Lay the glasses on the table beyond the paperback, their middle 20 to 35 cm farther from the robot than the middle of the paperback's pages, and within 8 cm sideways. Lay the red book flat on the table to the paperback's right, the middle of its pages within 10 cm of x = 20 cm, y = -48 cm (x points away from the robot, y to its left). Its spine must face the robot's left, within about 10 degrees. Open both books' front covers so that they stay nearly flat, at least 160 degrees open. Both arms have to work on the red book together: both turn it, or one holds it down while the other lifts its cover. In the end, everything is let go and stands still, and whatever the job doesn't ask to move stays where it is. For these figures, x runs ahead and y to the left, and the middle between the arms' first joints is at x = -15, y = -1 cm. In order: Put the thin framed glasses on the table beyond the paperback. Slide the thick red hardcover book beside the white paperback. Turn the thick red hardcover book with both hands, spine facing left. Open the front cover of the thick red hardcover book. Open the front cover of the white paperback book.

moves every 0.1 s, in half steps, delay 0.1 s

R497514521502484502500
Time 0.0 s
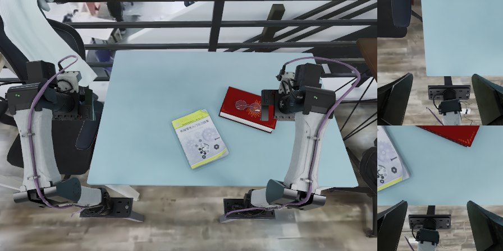C563 R575663345501588548600499499087 L405664344503589545600498498087

R495530541504470503500
R490542560507456505500
R488546574511448509500
R489544580515444508500
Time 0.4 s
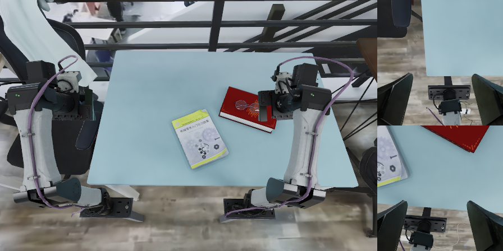C563 R574668348495588547599500512087 L405664344503589545600498498087

R489538580517442510500
R487536580517442510500
R485538581517440510500
R484538579517440510500
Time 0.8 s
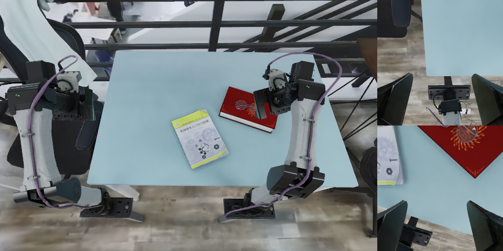C563 R574676359480586546593503536087 L405664344503589545600498498087

R484536577520440511500
R484530577522442511500
R484524577524442511500
R484520577524442511500
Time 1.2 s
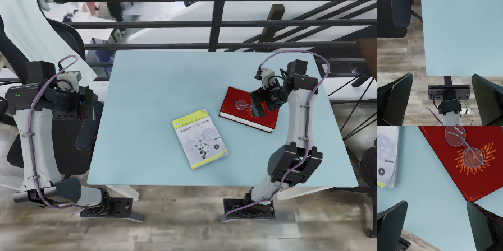C563 R573685368464584540580505560087 L405664344503589545600498498087

R484522575522442513500
R483532571518442514500
R480540561514442514500
R476554546508448515500
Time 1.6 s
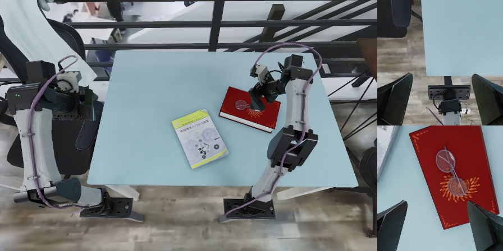C563 R573692382452580537561499579087 L405664344503589545600498498087

R471556528504456516500
R470552516502464514500
R471528506502474514500
R474522501502484512500
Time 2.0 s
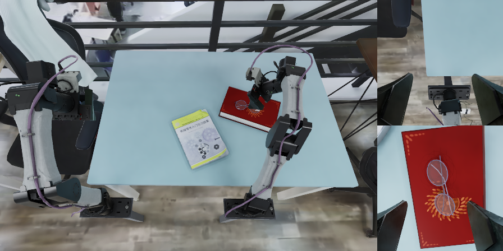C563 R572702389445578529544498590087 L405664344503589545600498498087

R473520497500490512500
R471526496498492512500
R471530498498494512500
R472524502499494510500
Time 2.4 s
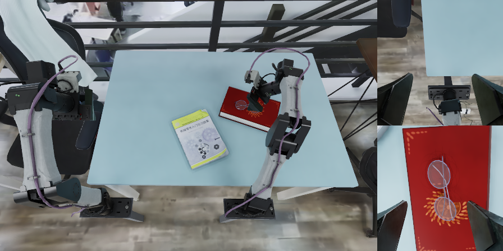C563 R572706388443578527541499591087 L405664344503589545600498498087

R470520504501494510500
R470518504501494510500
R472518502499494510500
R474516501499496510500
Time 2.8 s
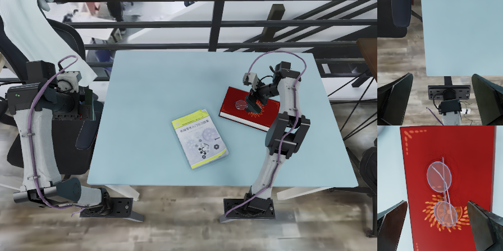C563 R571710389443578526541499591087 L405664344503589545600498498087

R474512499499496510500
R473512497499496510500
R475504497499496510500
R475500497499496510500
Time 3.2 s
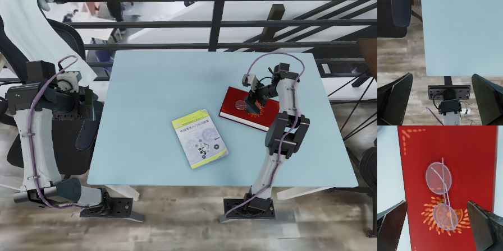C563 R571712389443578526540499591087 L405664344503589545600498498087

R475498497499496510500
R475498495499496510500
R477498495499496510500
R485498496499498508500
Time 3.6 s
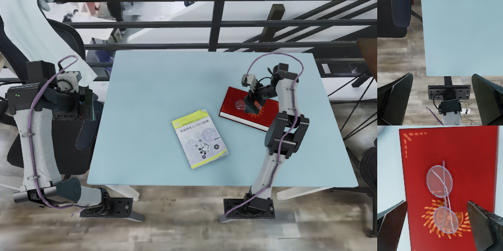C563 R569712389441576526540499592087 L405664344503589545600498498087

R492496499
hold
hold
hold
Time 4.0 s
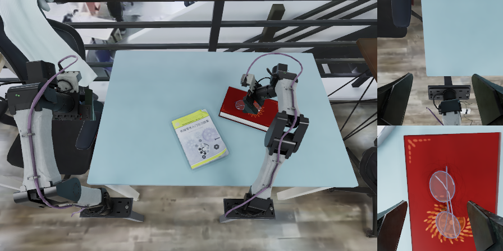C563 R568712389438574526539500592087 L405664344503589545600498498087

hold
R510508515500504498483
R516516526500508498483
R516516526500508498490
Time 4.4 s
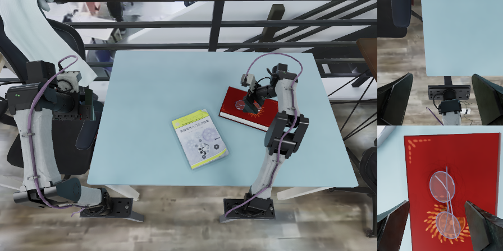C563 R568712389438574526539500592076 L405664344503589545600498498087

R513526522500508498500
R512530517
R512534513
R511534505
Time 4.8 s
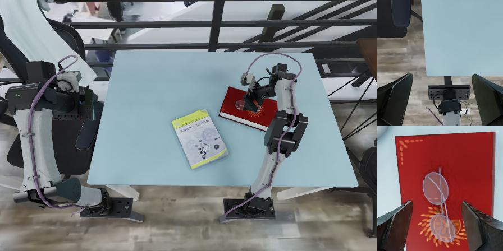C563 R568714392439574528541499591071 L405664344503589545600498498087

R510532503
R511532505
R508534503
R510536503496504499500
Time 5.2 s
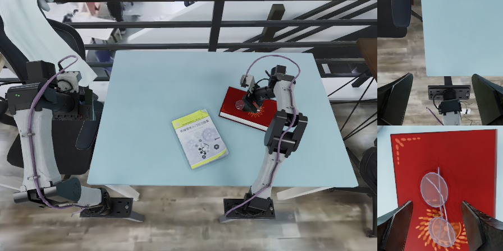C563 R568716392439574528541499591071 L405664344503589545600498498087

R510538501494504499500
R510532503494504499500
R508528501494504499500
R508524499494504499500
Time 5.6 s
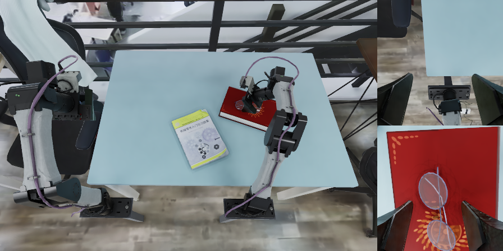C563 R568719393439574528541499591071 L405664344503589545600498498087

R508522499
R508522499
R508522497494504499500
R508520497
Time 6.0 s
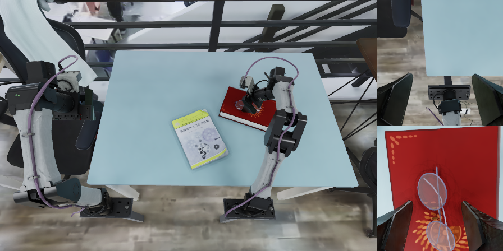C563 R568719393439574528541499591071 L405664344503589545600498498087

R508514497
R508506499
R506504499
R506504499
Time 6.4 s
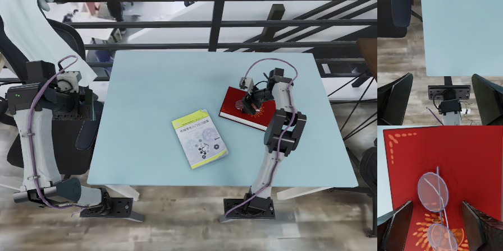C563 R568721392439574527542501591071 L405664344503589545600498498087

R506504499
R504502499
R504502499
R504502499
R504502499
R502502500
R502502500
R504502499
R504502499
R504502499500500498494
R502502500500500498494
R502502500500500500488
R500500498500498500488
R497500496498498502488
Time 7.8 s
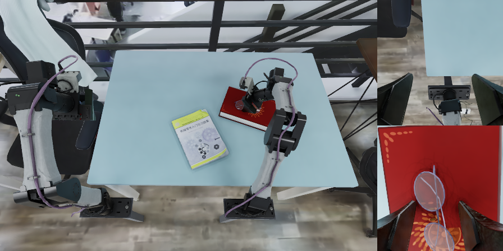C563 R569721393440575529542499591059 L405664344503589545600498498087

R495500495498498502488
R495500495498498502488
R495500495499498504488
R495500495499498504488
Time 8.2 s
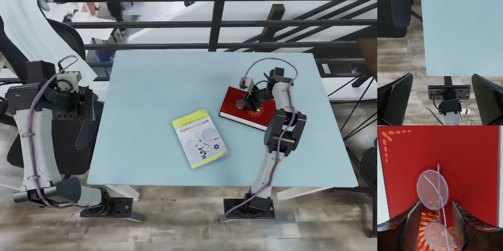C563 R570721393441575529542499591042 L405664344503589545600498498087

R495500495499498504488
R495500495498498502488
R495500495498500502488
R495500495498500502488
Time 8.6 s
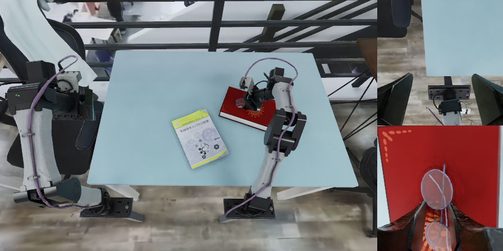C563 R569721393441575529542498591031 L405664344503589545600498498087

R496502497498500502488
R496502497498500502488
R495502495498500502494
R495504495496500503494
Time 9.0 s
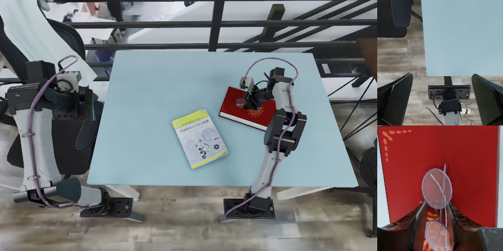C563 R570721394440575529541498591028 L405664344503589545600498498087

R495504495496500503494
R495502495496500503504
R495502495
R495502495
R496502497
R497502496
R497502496
R497502496
R497502496
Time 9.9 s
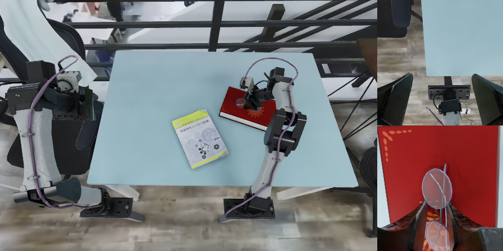C563 R570721394440575529541498591028 L405664344503589545600498498087

R497502496
R497502496
R497502496
R497502496
R496458497
R492414497498502502500
R470408516502510502504
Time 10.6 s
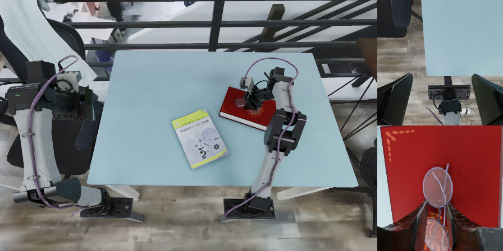C563 R569721392439575525542503591025 L405664344503589545600498498087

R449408541512516498504
R429422554516520496500
R418430567521522493504
R500500500500500500504
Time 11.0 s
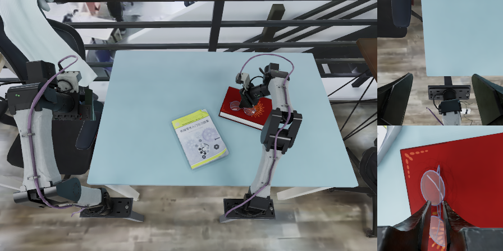C563 R560717391438576520547515587017 L405664344503589545600498498087

R500500500500500500504
R514498500502500500504
R509498507505500493500
R513498508507500491504
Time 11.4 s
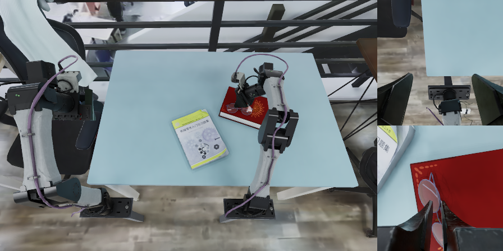C563 R556716391436574519547519586012 L405664344503589545600498498087

R511498509507500491500
R514484502513488490540
R516472498520474487540
R516456496528464486540
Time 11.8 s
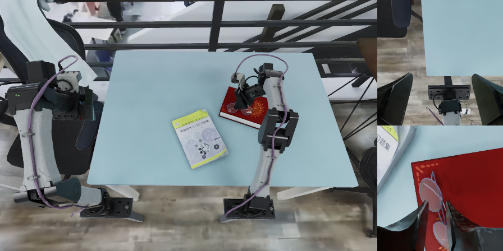C563 R556717389436575516546520586038 L405664344503589545600498498087

R515436504539456487520
R515424508545454486513
R517422506547452488500
R515438506539464489500
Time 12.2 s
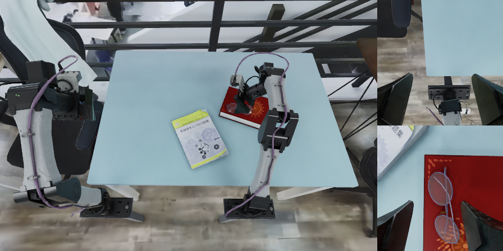C563 R557713386435576510529513595070 L405664344503589545600498498087

R513448510533476492500
R514454516527488492500
R515454520527492492500
R515454522525496493500
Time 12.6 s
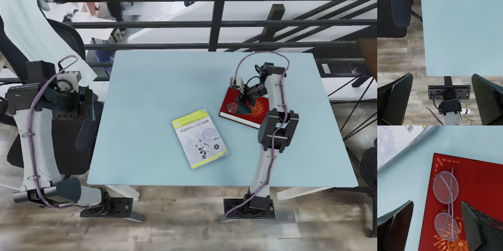C563 R557712385435575506519509598070 L405664344503589545600498498087

R515454524525496493500
R515454522523498493500
R511458521522498495500
R506466513516500496500
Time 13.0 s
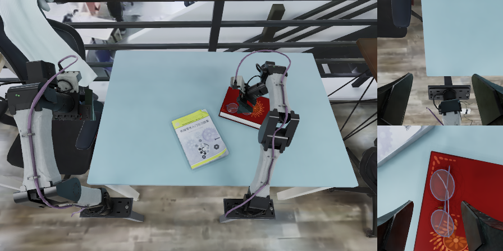C563 R558710386436576508517504598070 L405664344503589545600498498087

R504476512512500498500
R502490512508500499500
R501500510
R501504508
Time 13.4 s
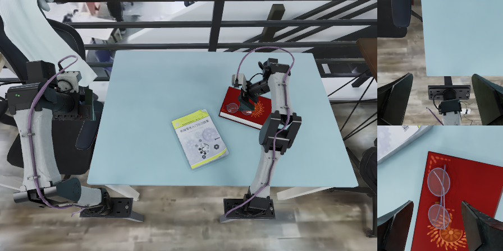C563 R559706387437576512517498599070 L405664344503589545600498498087

R501506504
R500506502
R500506500
R500506498
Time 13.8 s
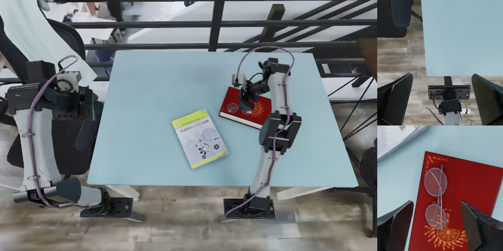C563 R559706388437576514517496599070 L405664344503589545600498498087

R498506498
R497506496
R499506496
R499506496
R499504496
R499504496
R497526496496502503500
R496546497494504503500
R496538499496504503500
R497528506501506504500
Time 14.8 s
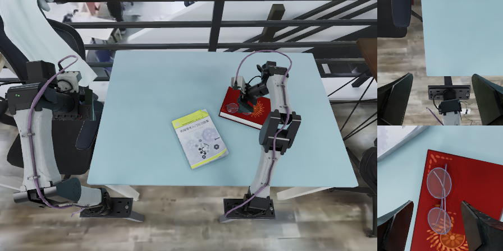C563 R559712386437577511517500599070 L405664344503589545600498498087

R498522512504506503500
R495526507503506504500
R495512509503506504500
R495504511504506503500
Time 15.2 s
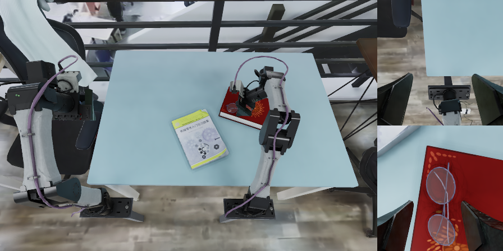C563 R559718386436577510518502598070 L405664344503589545600498498087

R495500511505506505500
R495504505503506506500
R493504505501504506500
R493502505503504506500
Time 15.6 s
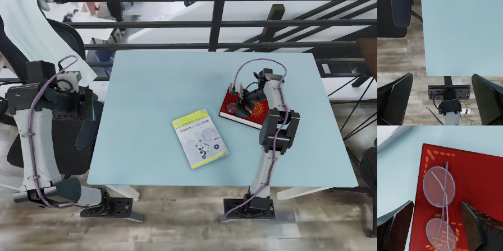C563 R559721386437576512520502598070 L405664344503589545600498498087

R493506505501504506500
R492508503501504506500
R492508503499504504500
R492508501
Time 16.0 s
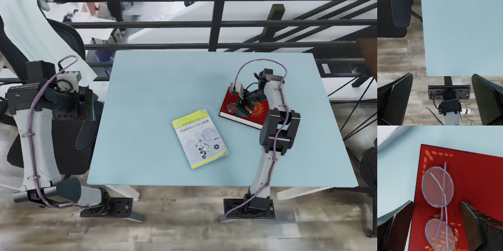C563 R559721387436576513521500598070 L405664344503589545600498498087

R492508501
R492508501
R492508499
R492508499
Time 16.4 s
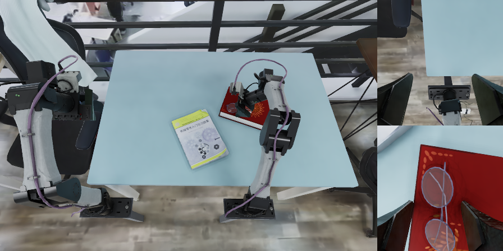C563 R559721387436575514522501598070 L405664344503589545600498498087

R492508499
R494508499
R496508499
R496508499
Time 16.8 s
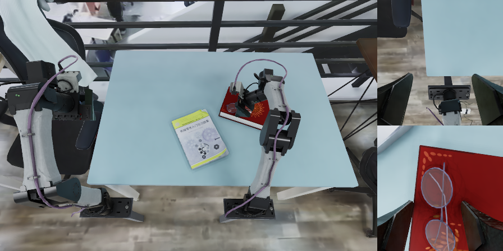C563 R559721387436575514523501597070 L405664344503589545600498498087

R498508498
R498508498
R500508498
R500508498
R500508498
R500508498
R500508498
R500506498
R500506498
R500508498498500500494
R500506498498500500494
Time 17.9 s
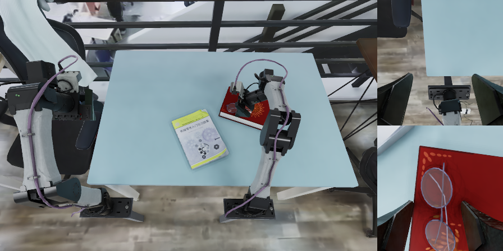C563 R559721387435575515523501597069 L405664344503589545600498498087

R500506498498500500488
R499506496498498500488
R499506494496500501488
R499504490494500501488
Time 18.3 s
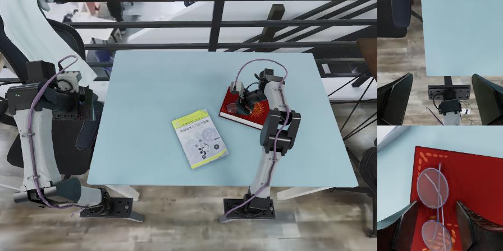C563 R559721388435574517523499597053 L405664344503589545600498498087

R499504490494500499488
R499506490494500499488
R501504490494500499488
R501504490494500499488
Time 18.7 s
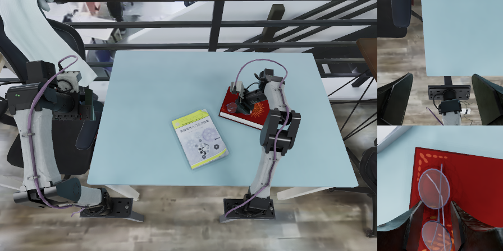C563 R559721388434574517523499597037 L405664344503589545600498498087

R501504490494500499488
R501504490494500499488
R501504490494500499488
R501504492494500499488
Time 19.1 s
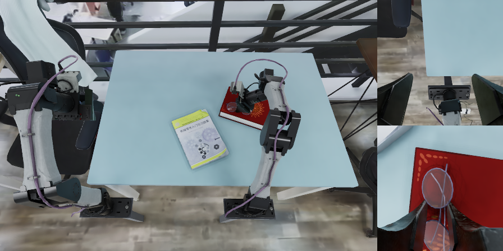C563 R559721388434574517523499597028 L405664344503589545600498498087

R501506492496500499488
R501506492496500499504
R501506492
R501506492
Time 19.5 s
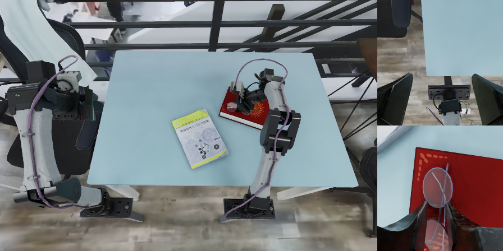C563 R559721388435574516523499597026 L405664344503589545600498498087

R501508492
R501506492
R501506492
R501506492
R501506492
R501506492
R501506492
R501506492
R501506492
R501506492
R501506492
R501506492
R501506492
R501506492
R499468492
R499428492
R480414513496512499500
R458402548508522499504
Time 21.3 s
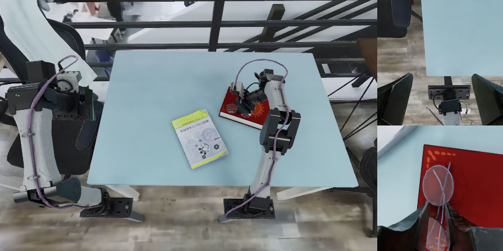C563 R559720385435576511524506597022 L405664344503589545600498498087

R451412557516522500500
R441430568518528502500
R441440589524536501500
R451440599533534502500
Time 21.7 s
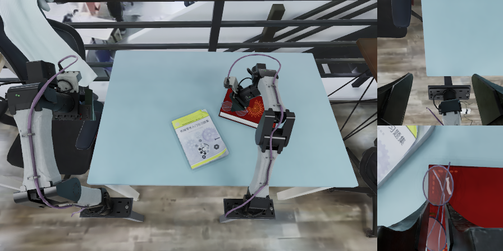C563 R551716386439578510534514593022 L405664344503589545600498498087

R444442610534538501500
R439444615536540501500
R444446610537536503500
R439448615537538503500
